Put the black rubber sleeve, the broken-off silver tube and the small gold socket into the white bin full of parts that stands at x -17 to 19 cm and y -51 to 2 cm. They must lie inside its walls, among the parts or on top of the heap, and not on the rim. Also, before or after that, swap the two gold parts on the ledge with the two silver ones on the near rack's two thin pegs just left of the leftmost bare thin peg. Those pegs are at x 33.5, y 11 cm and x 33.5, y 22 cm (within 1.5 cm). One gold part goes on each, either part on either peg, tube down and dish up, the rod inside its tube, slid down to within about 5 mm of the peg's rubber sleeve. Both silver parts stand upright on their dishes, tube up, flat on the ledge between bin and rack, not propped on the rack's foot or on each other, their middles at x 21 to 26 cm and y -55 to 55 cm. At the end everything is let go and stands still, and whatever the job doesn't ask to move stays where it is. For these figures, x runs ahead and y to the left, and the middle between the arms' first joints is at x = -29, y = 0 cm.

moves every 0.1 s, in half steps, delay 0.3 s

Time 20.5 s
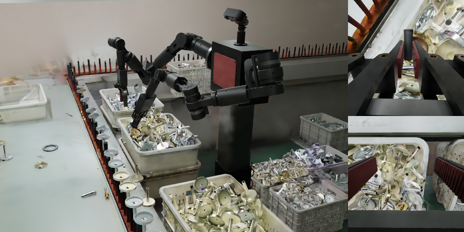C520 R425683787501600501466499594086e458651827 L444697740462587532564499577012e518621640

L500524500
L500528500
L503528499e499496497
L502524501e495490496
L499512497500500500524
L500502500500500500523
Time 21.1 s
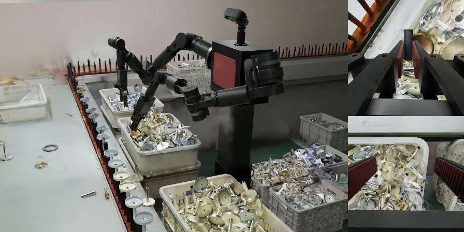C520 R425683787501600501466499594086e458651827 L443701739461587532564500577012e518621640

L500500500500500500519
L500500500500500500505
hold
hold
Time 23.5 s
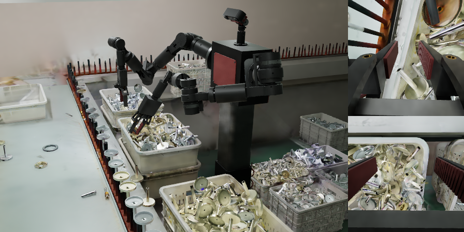C520 R425683787501600501466499594086e458651827 L444700714442582497577556531034e515612638

L500496494
hold
hold
hold
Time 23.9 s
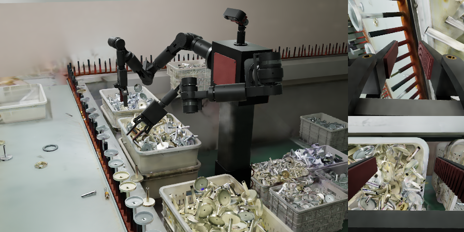C520 R425683787501600501466499594086e458651827 L442697703430570485570571499034e515612640

L494504487495500502500e501504498
L485514448476506506500e501514496
L475526399451512512500e503524491
L470530361431516515500e506536489
L473524347417520517500e510546484
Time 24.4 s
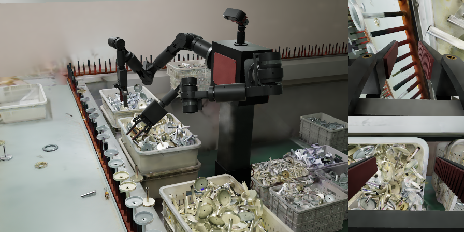C520 R425683787501600501466499594086e458651827 L441697700428568483569572495034e515612639

L480514346409522516500e511552481
L492504359405524514500e515554478
L505496381406524513500e517554476
L516496410415524512500e516550478
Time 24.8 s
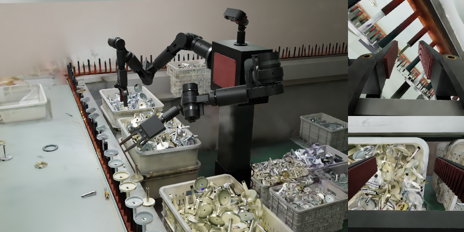C520 R425683787501600501466499594086e458651827 L435701672418544464557563448034e517620637

L521496437429520508500e515542482
L521498459445516505500e514532486
L515502478469510504500e508520490
L505502491489504502500e503510497
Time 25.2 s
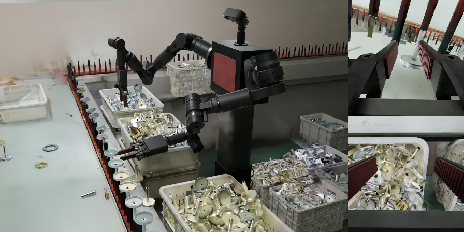C520 R425683787501600501466499594086e458651827 L436699650408509461540519410034e520630633

hold
hold
hold
hold
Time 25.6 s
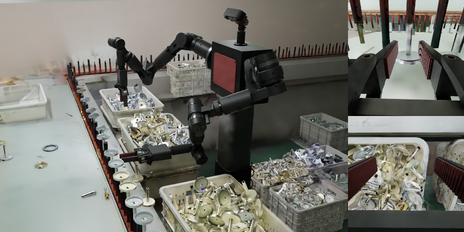C520 R425683787501600501466499594086e458651827 L438699646406500466534501406034e521634631

L489500496
L478500490
L474498489
L474498490
L476498491
L476498491
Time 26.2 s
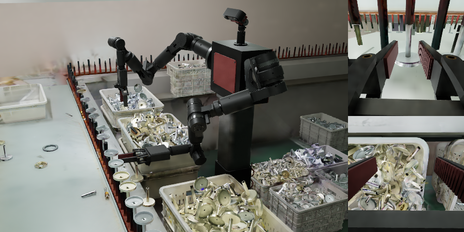C520 R425683787501600501466499594086e458651827 L435700644406500466534501406034e521634631

L474498489
L473496488
L473496488
L476498489
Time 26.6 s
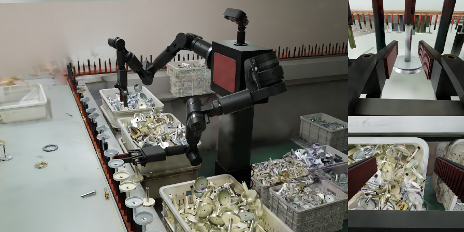C520 R425683787501600501466499594086e458651827 L430700642406500466534501406034e520633630

L487498495500500500495
L496500499500500500495
L500500500500500500495
L500500500500500500492
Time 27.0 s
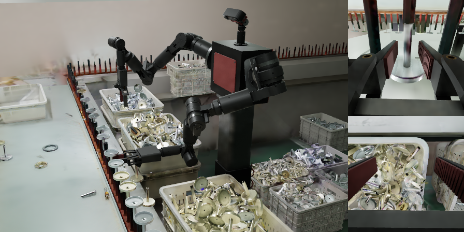C520 R425683787501600501466499594086e458651827 L426699640406500466534501406034e520632629

L500500500500500500492
L500500500500500500492
L500500500500500500492
L500500500500500500492
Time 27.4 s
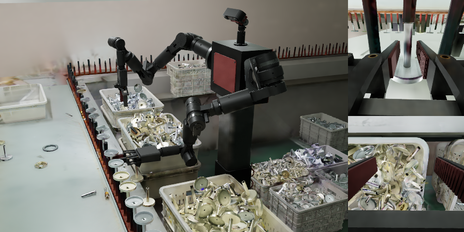C520 R425683787501600501466499594086e458651827 L425699640406500466534501406024e520632629

L500500500500500500492
L500500500500500500494
L500500500500500500495
L500500500500500500495
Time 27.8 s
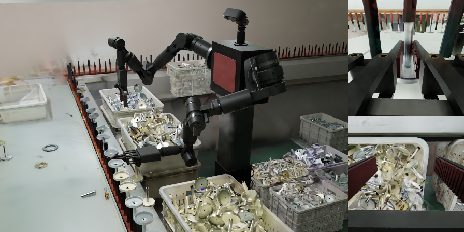C520 R425683787501600501466499594086e458651827 L425699641406500466534500406014e520632629

L502488501500500500506
L502476501
L500470500
L500470500
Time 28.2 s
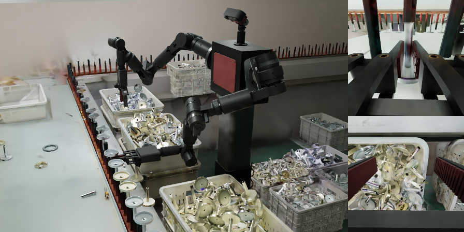C520 R425683787501600501466499594086e458651827 L425698641406500466534500406013e519631628

L500470500
L500476500
L500480500
L502478501
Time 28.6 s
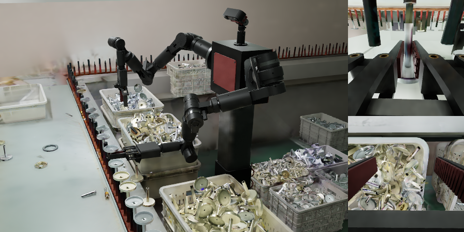C520 R425683787501600501466499594086e458651827 L426692641406500466534501406013e517627627

L510478502513500505500
L519482501526500510500
L516490502521500508500
L516490502521500508500
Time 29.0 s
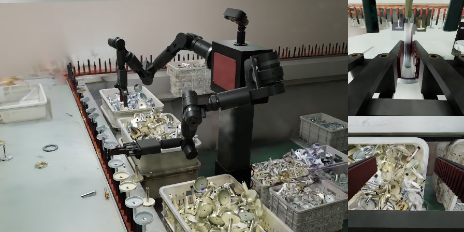C520 R425683787501600501466499594086e458651827 L426688641406500466534503406013e516624625

L523488502529500508500
L516490502521500506500
L516490502521500508500
L523486502528500510500
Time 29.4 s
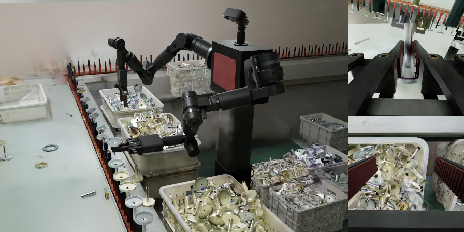C520 R425683787501600501466499594086e458651827 L430685641406499466533523408013e516623622

L518490502521500508500
L516490502521498508500
L520488503528500510500
L516492502521500508500
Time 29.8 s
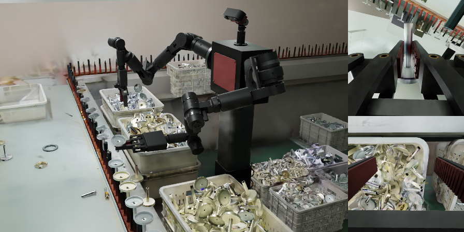C520 R425683787501600501466499594086e458651827 L434682642406499466530543415013e516624619

L507496498551500518500
L502498501590500533500
L503504499598500534500
L501504496598500534500
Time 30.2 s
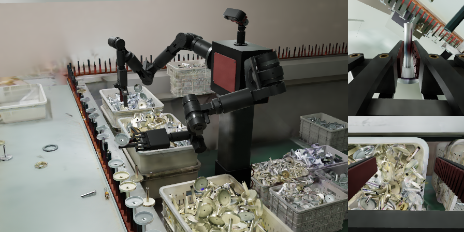C520 R425683787501600501466499594086e458651827 L437680643406499466526562426012e517626616

L501504496598500534500
L501504496598498536500
L501504496598498536500
L501504496598500534500
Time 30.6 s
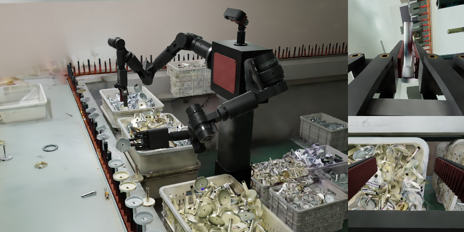C520 R425683787501600501466499594086e458651827 L437680643406500466502600492012e522634609

L501502496551500517500
L503502497508500503500
hold
hold
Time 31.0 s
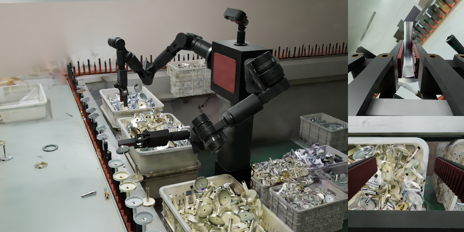C520 R425683787501600501466499594086e458651827 L437680643406500466479577560012e528642604

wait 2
L500504500502500501500e501502504
L502514501506500502500e502506505
L504528499511500504500e507512509
L506542500516500504500e510516512
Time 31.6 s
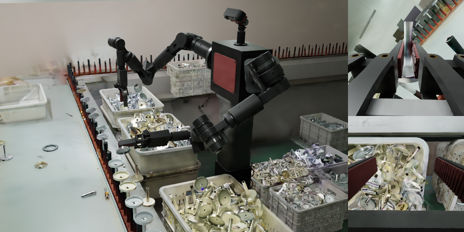C520 R425683787501600501466499594086e458651827 L437680643406500466478577560012e529643604

L511552500519500505500e512520513
L513558498523502508500e515522516
L515566499524502509500e517524517
L518568498529502508500e521526518
